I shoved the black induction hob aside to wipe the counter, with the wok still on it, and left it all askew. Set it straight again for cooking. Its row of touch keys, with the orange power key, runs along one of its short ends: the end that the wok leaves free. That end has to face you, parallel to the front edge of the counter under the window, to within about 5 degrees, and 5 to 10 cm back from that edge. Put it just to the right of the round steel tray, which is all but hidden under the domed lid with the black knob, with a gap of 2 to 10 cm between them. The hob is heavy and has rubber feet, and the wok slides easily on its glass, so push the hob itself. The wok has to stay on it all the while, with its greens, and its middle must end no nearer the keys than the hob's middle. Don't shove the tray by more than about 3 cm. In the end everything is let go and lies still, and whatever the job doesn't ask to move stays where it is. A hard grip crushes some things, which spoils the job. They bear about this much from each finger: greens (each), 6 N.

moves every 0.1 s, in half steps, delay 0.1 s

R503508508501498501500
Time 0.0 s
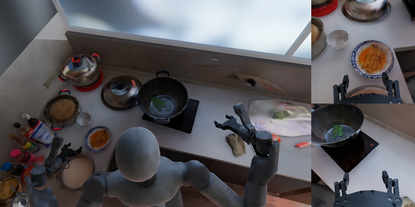C559 R581730362462558572589501546071e593738252 L371765341524560577596499471071e390749224

R504516516
R506520520503498503500
R504520521506496503500e497480486
R503518517e497470480
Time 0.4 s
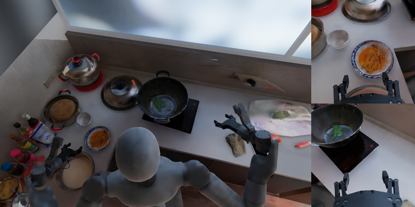C559 R581732366460556573588501547071e593739252 L371765341524560577596499471071e390749224

R508528511499500501500
R506524517501498501500
R504524518503498503500
R503522520503496503500
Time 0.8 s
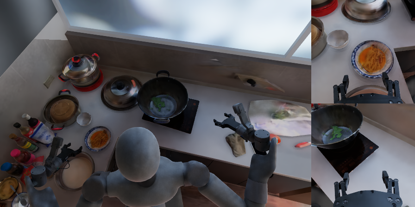C559 R582737369459554573587501549071e593736251 L371765341524560577596499471071e390749224

R504522518e506496506
R506522520503498503500
R503524520
R503520517503498503500
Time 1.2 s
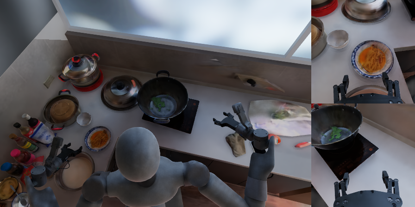C559 R583741373457552573586501550071e593736252 L371765341524560577596499471071e390749224

R500518517
R501520518501498501500
R500522520501496501500
R503522520503498503500
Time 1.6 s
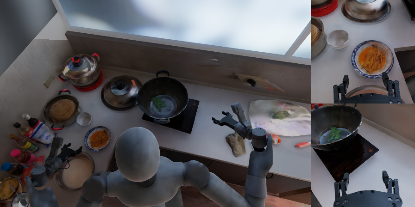C559 R583745377454550573585502552071e594736254 L371765341524560577596499471071e390749224

R503524520503498503500
R501522518
R501522518501498501500
R501520518
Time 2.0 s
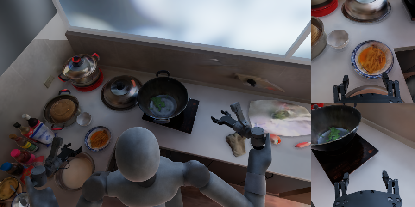C559 R583750381453548574585502553071e596737256 L371765341524560577596499471071e390749224

R501522518503498500500
R501522518
R501524518501498501500
R500522520
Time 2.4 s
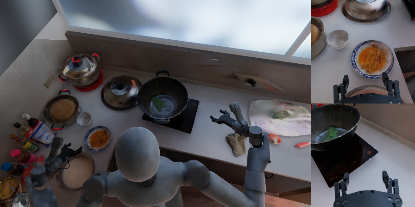C559 R583753384452547574584501554071e597737258 L371765341524560577596499471071e390749224

R500524520501498501500
R500522520503498503500
R501524518
R501520516501498501500
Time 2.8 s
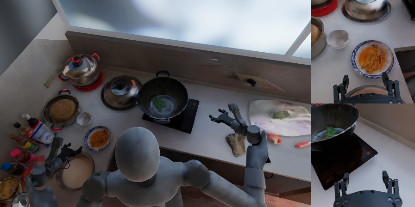C559 R584759388450545574583502555071e598737261 L371765341524560577596499471071e390749224

R499520516
R499520518501498501500
R499522518
R500522520501498501500
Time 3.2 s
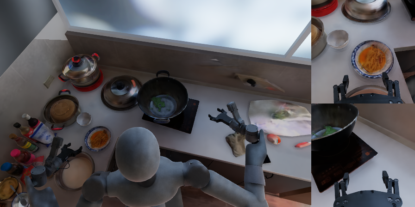C559 R583763392449544574582501557071e600737264 L371765341524560577596499471071e390749224

R500522520
R500524520501498501500
R499524518
R499520516501498501500
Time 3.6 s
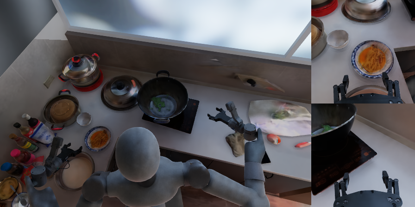C559 R583768395447543573582501558071e601737268 L371765341524560577596499471071e390749224

R499518516
R500522517
R501524518501498501500
R501524518
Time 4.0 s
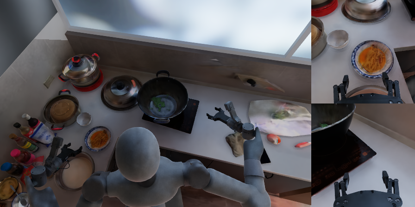C559 R583772399446542573581501559071e602736271 L371765341524560577596499471071e390749224

R501524518501498501500
R499522518
R499524518
R499520516501498501500
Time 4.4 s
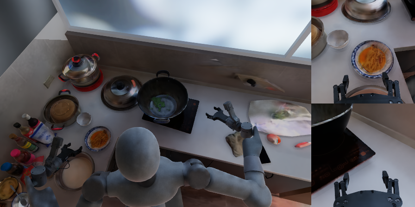C559 R583776402445541573580502560071e604735275 L371765341524560577596499471071e390749224

R501520516
R503522517
R501524518500498500500
R501524518
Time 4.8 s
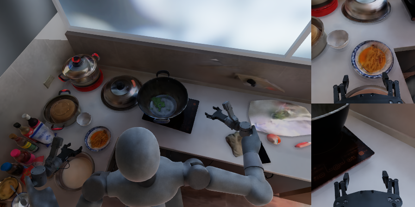C559 R583781406444540573580502560071e605734281 L371765341524560577596499471071e390749224

R501524518501498499500
R500522517
R501524518501498501500
R501520516
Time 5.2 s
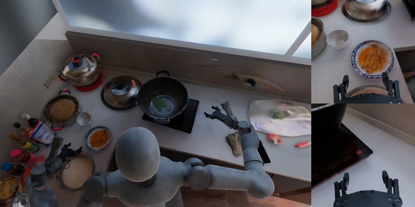C559 R583786409443539572579501562071e606731287 L371765341524560577596499471071e390749224

R503522514
R501522518
R503524520
R504518518501498499500
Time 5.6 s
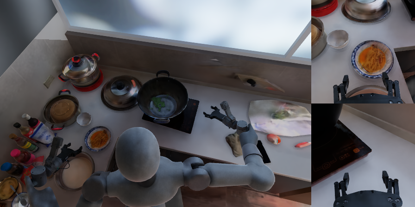C559 R584791412442539572578502562071e607729294 L371765341524560577596499471071e390749224

R501514518
R501514518
R500512517503498503500
R501512516
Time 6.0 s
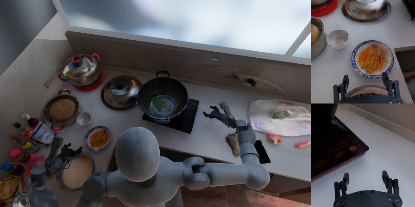C559 R584795415441539571577501563071e605736296 L371765341524560577596499471071e390749224

R503512514
R501508510
R500510508
R500512508
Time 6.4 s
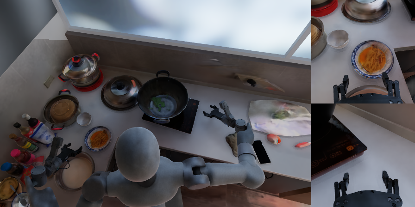C559 R584797417441538571577501564071e603741298 L371765341524560577596499471071e390749224

R501512507
R501510507501498499500
R500508506
R500506506
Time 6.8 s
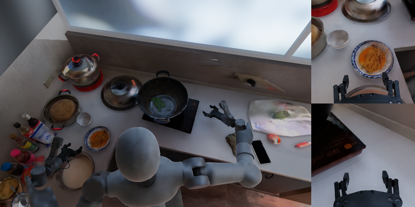C559 R585799419441538571577500564071e602744300 L371765341524560577596499471071e390749224

R501506504
R500506503
R499506504
R499508504
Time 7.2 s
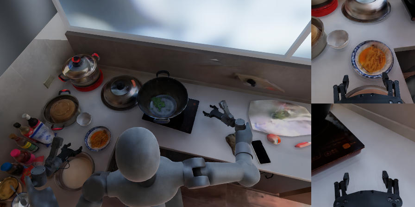C559 R585800420441538571577500564071e601746301 L371765341524560577596499471071e390749224

R500506503
R500506503
R500506503
R499506504
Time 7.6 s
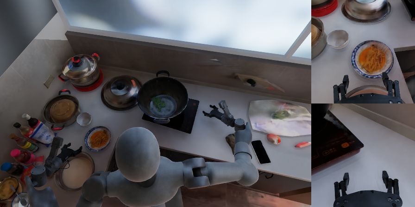C559 R585801420441538571577500564071e600747302 L371765341524560577596499471071e390749224

R500506503
R500508503
R500508503
R499504504
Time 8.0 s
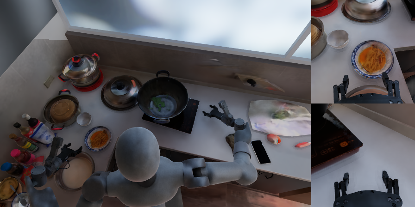C559 R585802421441538571577500564071e600748303 L371765341524560577596499471071e390749224

hold
hold
hold
R499504499
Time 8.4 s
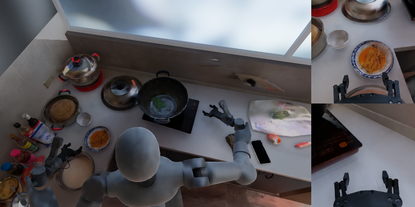C559 R585802421441538571577500564071e599748303 L371765341524560577596499471071e390749224

hold
hold
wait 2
R490504504500494500500
R480508511500490500500
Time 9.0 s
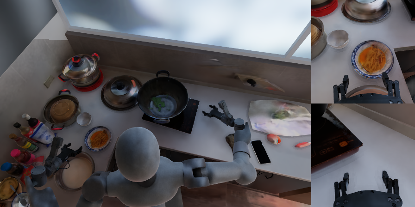C559 R585803421440538570576500565071e599749304 L371765341524560577596499471071e390749224

R475506517501488501500
R483502514501492501500
R484502516501494501500
R480506514500490500500
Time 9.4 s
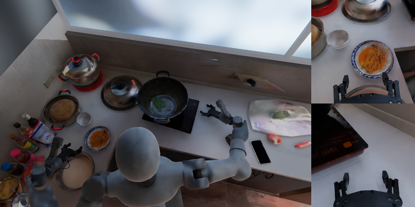C559 R581805423435538566571500570071e596752310 L371765341524560577596499471071e390749224

R475506517501488501500
R483500514501492501500
R482502513
R479504510
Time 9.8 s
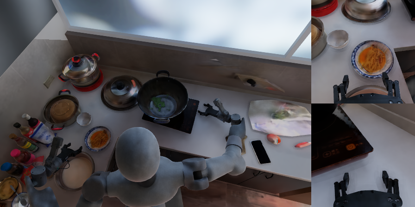C559 R577806426430538561566500575071e592754315 L371765341524560577596499471071e390749224

R479504507
R484502504
R489500503
R487498504
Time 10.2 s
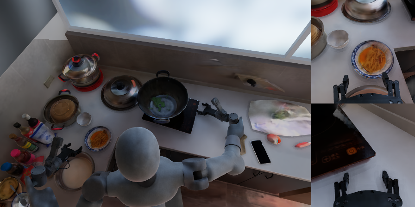C559 R574807427431538561566500575071e592755316 L371765341524560577596499471071e390749224

R486492503
R484488504e510488496
R483482506e510488496
R480478506
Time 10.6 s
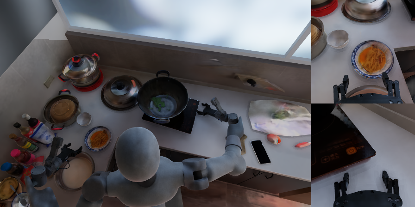C559 R573807427432539562567501574071e593754315 L371765341524560577596499471071e390749224

R479470507
R477464509506498503500
R479464504507498504500
R480466503507498507500
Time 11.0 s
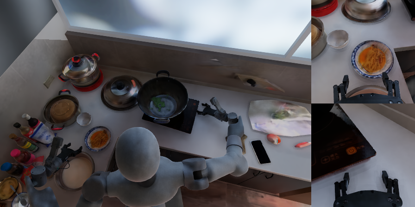C559 R574807427433542562568500573070e594753314 L371765341524560577596499471071e390749224

R480470497507498507500
R482472493506498506500
R483472486506500506500
R484472482506502506500
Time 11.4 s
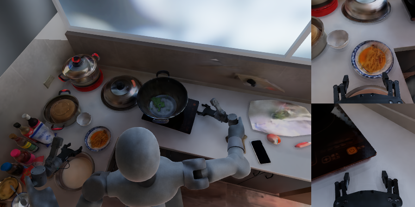C559 R573806425434541563569500572069e596751310 L371765341524560577596499471071e390749224

R484474479504500504500
R483476477504500504500
R484476476506500506500
R483480472504500504500
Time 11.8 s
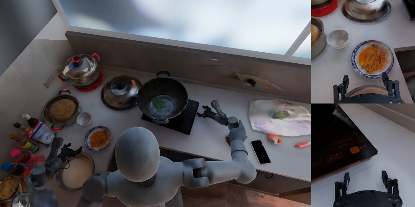C559 R573805420436540566572500570069e599748304 L371765341524560577596499471071e390749224

R484486476
R486494472501500501500
R487496470501504501500
R489500466
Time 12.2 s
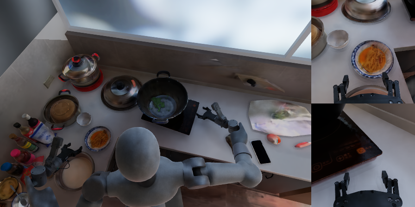C559 R572802416437537568573499568069e602743299 L371765341524560577596499471071e390749224

R491502469499500501500
R494502472497504500500
R497500472
R496502467499504499500e511464483
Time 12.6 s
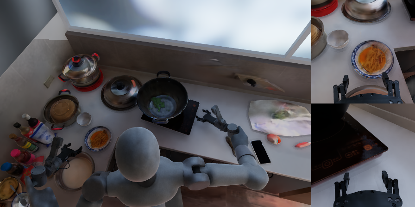C559 R571802411439537570575500566070e605737295 L371765341524560577596499471071e390749224

R499504473e507472487
R496504470499504501500
R496504470500504500500
R494506466499504499500
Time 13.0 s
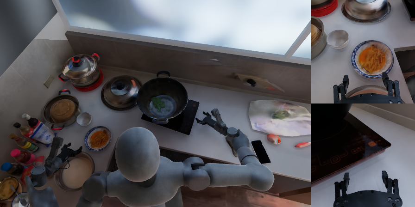C559 R571801406441536572577499564070e606730293 L371765341524560577596499471071e390749224

R494506472
R490512467494502500500
R493506467497506500500
R496504467499506501500
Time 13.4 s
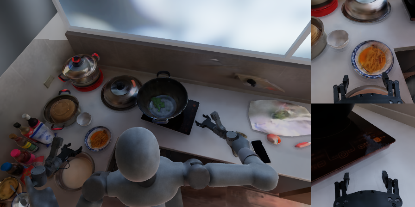C559 R569802400443537573579499562070e607724291 L371765341524560577596499471071e390749224

R496500476
R494500477500506500500
R494500475500506500500
R494500475
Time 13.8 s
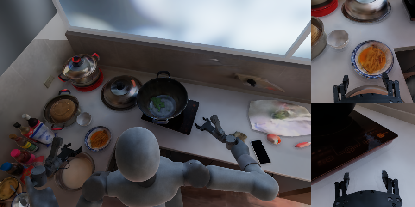C559 R568802395446537575581500559070e606727282 L371765341524560577596499471071e390749224

R496500482500504500500
R494498486
R499508490
R504518496
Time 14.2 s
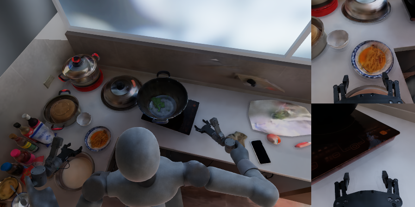C559 R567802391447537576582500557070e605728277 L371765341524560577596499471071e390749224

R507520496
R508512497
R511506494
R514504492
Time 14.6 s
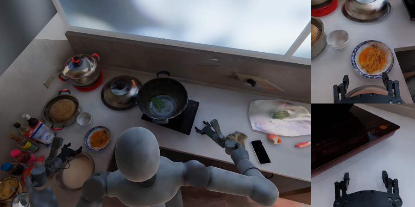C559 R569806390447537576582500557070e606729278 L371765341524560577596499471071e390749224

R517500489
R518496487
R513496490
R514492489
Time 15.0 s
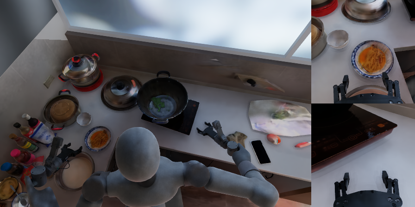C559 R572805388447537576582500557070e605729276 L371765341524560577596499471071e390749224

R517486486
R513490490
R508488492
R510482490e489510469
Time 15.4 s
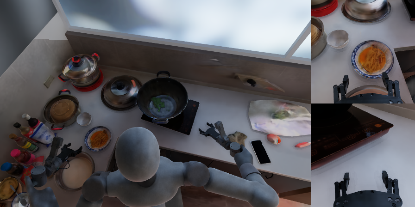C559 R574803386447537576582500557070e604729272 L371765341524560577596499471071e390749224

R510484493e489514469
R510480496
R508474494
R507482493
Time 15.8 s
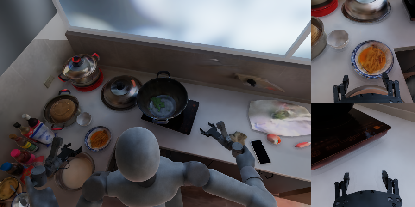C559 R576800384447537576582500557070e602730267 L371765341524560577596499471071e390749224

R503492497e493508487
Re494510492
R500496503
hold
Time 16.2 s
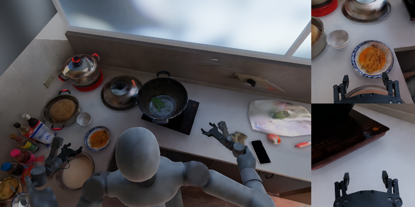C559 R577798383447537576582500557070e602731265 L371765341524560577596499471071e390749224

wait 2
R489506503
R479512507
R480508506500496500500
R480508506
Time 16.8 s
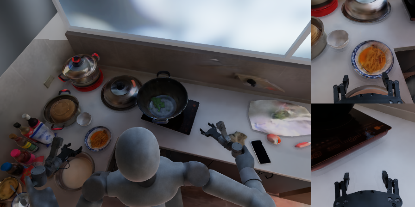C559 R575800384447538576582500557070e602731266 L371765341524560577596499471071e390749224

R480512509
R476512510500496500500
R473510510
R476512510500496500500
